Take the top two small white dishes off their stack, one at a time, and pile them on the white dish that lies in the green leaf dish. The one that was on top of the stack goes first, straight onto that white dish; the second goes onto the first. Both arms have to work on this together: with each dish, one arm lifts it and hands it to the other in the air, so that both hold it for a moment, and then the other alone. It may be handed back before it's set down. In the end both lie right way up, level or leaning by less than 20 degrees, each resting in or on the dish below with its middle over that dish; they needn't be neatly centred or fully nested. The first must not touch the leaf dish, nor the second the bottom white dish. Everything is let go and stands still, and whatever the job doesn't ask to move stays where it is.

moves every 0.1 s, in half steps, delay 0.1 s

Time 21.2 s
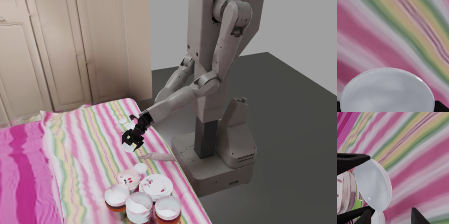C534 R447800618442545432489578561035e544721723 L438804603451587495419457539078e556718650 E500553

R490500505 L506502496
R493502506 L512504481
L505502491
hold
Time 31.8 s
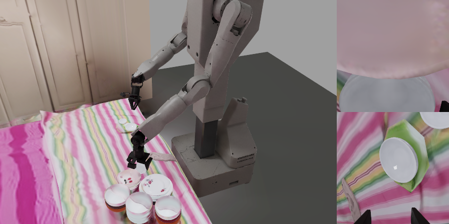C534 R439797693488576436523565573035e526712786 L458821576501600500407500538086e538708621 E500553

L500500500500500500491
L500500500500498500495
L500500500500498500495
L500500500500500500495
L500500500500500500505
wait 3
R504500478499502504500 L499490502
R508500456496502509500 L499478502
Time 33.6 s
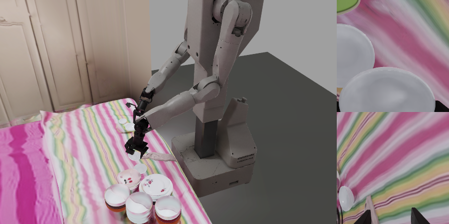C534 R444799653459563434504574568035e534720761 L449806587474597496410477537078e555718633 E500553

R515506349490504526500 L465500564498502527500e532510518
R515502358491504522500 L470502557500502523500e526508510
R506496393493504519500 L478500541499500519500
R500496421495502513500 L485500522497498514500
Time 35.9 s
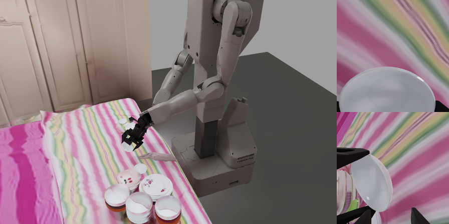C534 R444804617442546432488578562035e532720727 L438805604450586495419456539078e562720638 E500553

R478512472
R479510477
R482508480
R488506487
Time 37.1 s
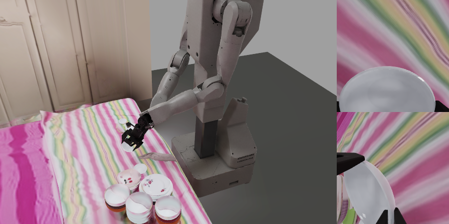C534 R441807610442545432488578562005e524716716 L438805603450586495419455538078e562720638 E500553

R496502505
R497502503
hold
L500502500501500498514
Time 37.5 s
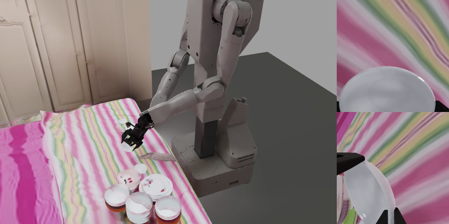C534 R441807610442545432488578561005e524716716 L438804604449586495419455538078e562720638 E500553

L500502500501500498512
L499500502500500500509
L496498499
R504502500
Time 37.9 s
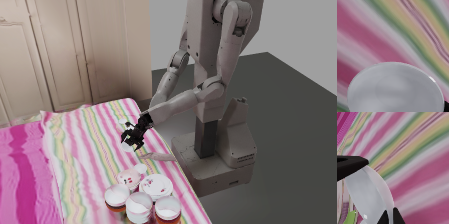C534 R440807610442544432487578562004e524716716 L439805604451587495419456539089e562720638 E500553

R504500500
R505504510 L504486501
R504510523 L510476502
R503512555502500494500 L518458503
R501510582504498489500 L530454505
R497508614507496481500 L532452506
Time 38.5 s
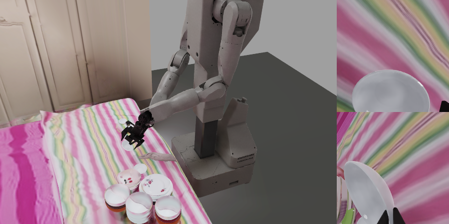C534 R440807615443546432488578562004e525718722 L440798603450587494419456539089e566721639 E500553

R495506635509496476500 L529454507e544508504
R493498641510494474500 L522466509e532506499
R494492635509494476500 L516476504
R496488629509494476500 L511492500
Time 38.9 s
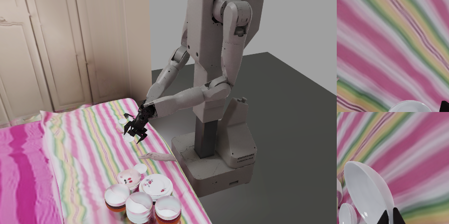C534 R439808639454559433500575566004e527721745 L444790604450586494419455539089e572722641 E500553

R495486625509494476500 L508500501
R496484623507492475500e510490581 L504502500
R495486626510494474500e511488573 L504502500
R498488611509496478500 L504502500
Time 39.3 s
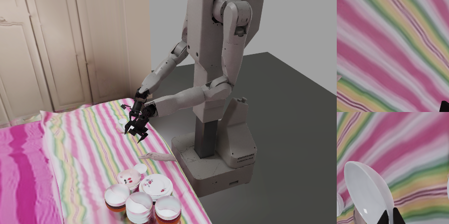C534 R436804664469570436511570571004e527719763 L445789605450586494419456539089e573722641 E500553

R507492593506492479500 L504502500
R504494574505494482500
R498494557504496489500
R500496534503498493500
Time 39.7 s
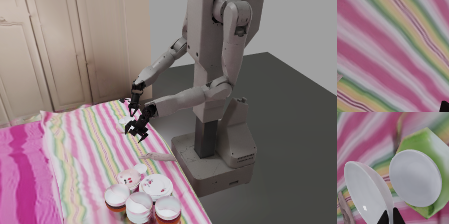C534 R436804682481577439518564575004e527717773 L445789604450587495419456539089e574722641 E500553

R503500520
R503500508
R506500500 Le502500490
R505498498 Le502500490
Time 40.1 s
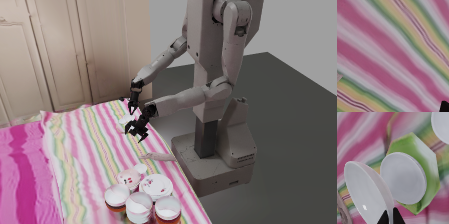C534 R435803686482578440519563575004e526716775 L445789604450587495419456538089e574722641 E500553

R505498498
hold
hold
hold
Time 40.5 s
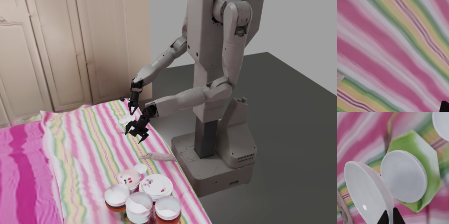C534 R436803686483578439519563575004e527716775 L446790604450587495419456538089e574722639 E500553

hold
hold
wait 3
R504514495496500494500
R509528488493500491500
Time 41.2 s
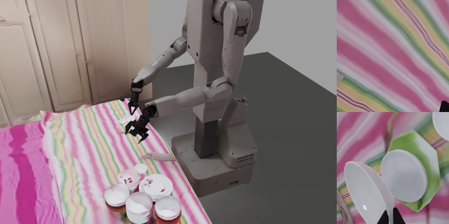C534 R436803686484577438520564575004e526716775 L446789604450587495419456538089e574722639 E500553

R505548491493502491500
R506554485489500489500
R506550485494500493500
R498542493
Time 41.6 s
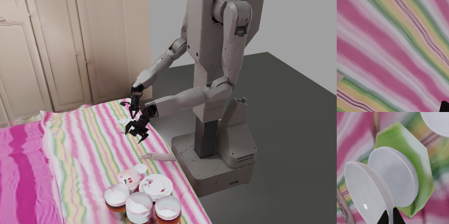C534 R438812685489574434524567570004e524716771 L446790604450587495419456538089e574722639 E500553

R496526494
R494516493e479496492
R494508493e484496498
R493500497
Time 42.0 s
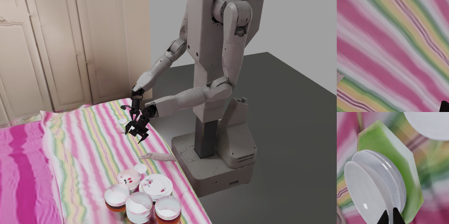C534 R439818683490574433524567570004e521717768 L446790604450587495419456538089e574722639 E500553

R487494501502502501514
R488492498502502501510
R493492502500500500505
R494490504
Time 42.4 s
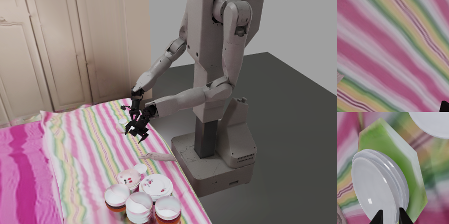C534 R439817683490574434525567570014e521716768 L446790604450587495419456538089e574722639 E500553

R496484516
R499478525
R504460536502500501511
R509446544504500501511e518482571
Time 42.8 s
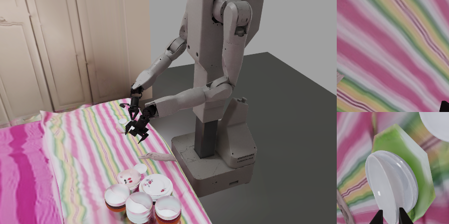C534 R437812685489573433524568569016e522715772 L446790604450587495419456538089e574722639 E500553

R510424540502500501540e519478578
R502412539504500501537
R500446522502500501523
R504486506500500500505
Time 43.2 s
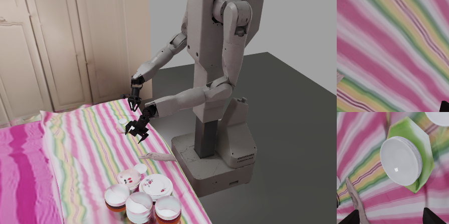C534 R438797692489574433524567570057e525712784 L446790604450587495419456538089e574722639 E500553

R506508502
R505506498
R505506498
R503506499
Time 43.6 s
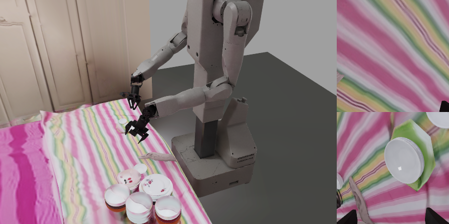C534 R438795693488573433524567570059e526711786 L446790604450587495419456539089e574722639 E500553

R503504499
hold
hold
hold
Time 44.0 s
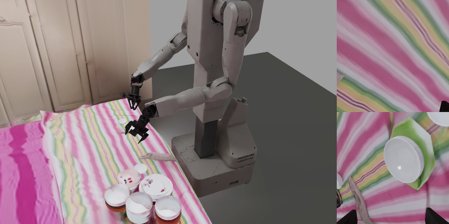C534 R438796692489573433524567570059e526712786 L446790604450587495419456539089e574722639 E500553

hold
hold
hold
hold
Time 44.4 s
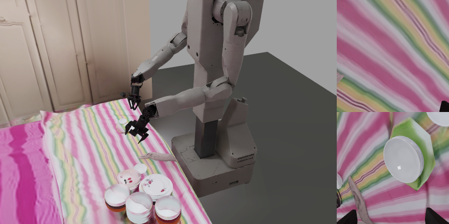C534 R438796692489574433524567570059e526712786 L446790604450587495419456539089e574722639 E500553

hold
hold
hold
hold
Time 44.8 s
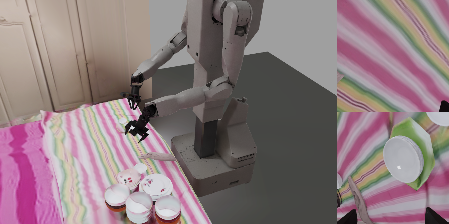C534 R438796692489574433524567570059e526712786 L446790604450587495419456539089e574722639 E500553

hold
hold
hold
hold
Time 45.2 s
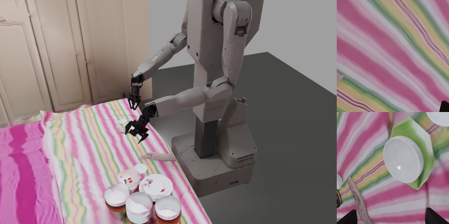C534 R438796692489574433525567570059e526712786 L446790604450587495419456539089e574722639 E500553

done
